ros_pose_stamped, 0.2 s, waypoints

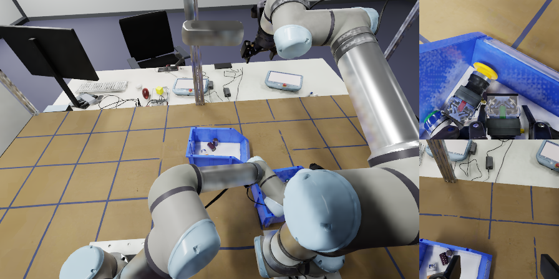R 579 -243 547, 50 0 -87, 9 -99 5, 87. L 264 -464 73, 29 -40 -87, -80 -60 1, 39. Camera -125 -33 915, 66 -1 -75, -5 -100 -3
right_pose: {position: {x: 0.5792, y: -0.2429, z: 0.5466}, orientation: {x: 0.964, y: 0.051, z: 0.259, w: 0.012}}
right_gripper: {position: 0.0875}
left_pose: {position: {x: 0.2640, y: -0.4635, z: 0.0734}, orientation: {x: 0.866, y: -0.430, z: 0.227, w: 0.117}}
left_gripper: {position: 0.0394}

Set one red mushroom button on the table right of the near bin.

right_pose: {position: {x: 0.5791, y: -0.2429, z: 0.5470}, orientation: {x: 0.965, y: 0.050, z: 0.259, w: 0.012}}
right_gripper: {position: 0.0876}
left_pose: {position: {x: 0.2623, y: -0.4634, z: 0.0975}, orientation: {x: 0.869, y: -0.424, z: 0.225, w: 0.119}}
left_gripper: {position: 0.0000}
